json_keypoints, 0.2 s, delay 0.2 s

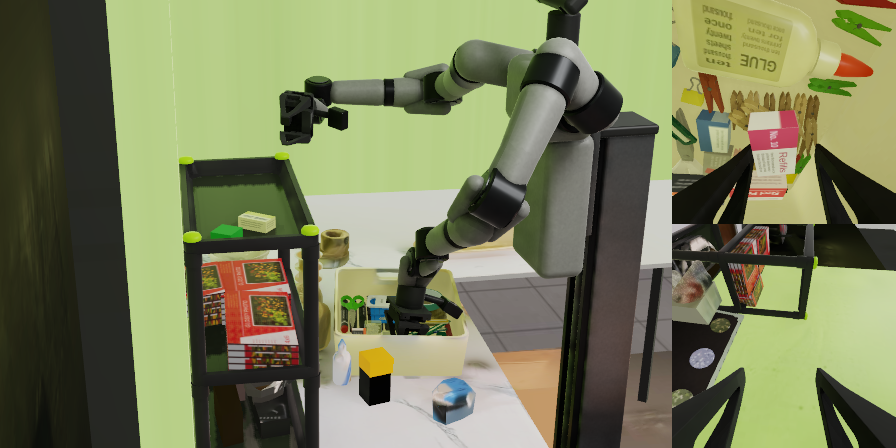R 470 -259 430, 43 90 -11, 0 12 99, 58. L 281 5 39, 16 10 -98, -6 99 9, 49. Camera 753 1793 1003, -17 -92 -35, -98 19 0
{"right": {"points": [418.6, -366.7, 443.3, 470.2, -264.0, 391.1, 470.3, -254.4, 468.6]}, "left": {"points": [260.8, -6.9, 156.3, 278.5, 39.7, 41.8, 282.7, -29.3, 35.4]}}

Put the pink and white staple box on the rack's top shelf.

{"right": {"points": [418.6, -366.6, 443.3, 470.2, -264.1, 390.7, 470.3, -254.3, 469.0]}, "left": {"points": [260.1, -10.0, 153.9, 279.0, 19.8, 37.5, 281.1, -19.7, 34.5]}}
